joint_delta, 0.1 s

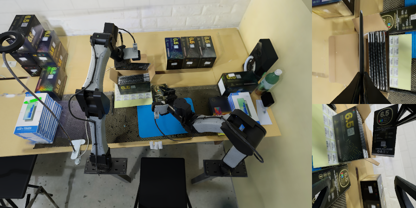R joints 49 98 39 44 10 -69, 331 32 141, 76 60 -25, 38 -9 92, 98. L joints -6 126 139 -82 20 76, 476 196 229, 31 -37 -88, -95 -14 -28, 7. Camera -139 45 948, 47 1 -89, 2 -100 0

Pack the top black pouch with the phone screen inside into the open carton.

R507507522468553555501 L500512512495500499493
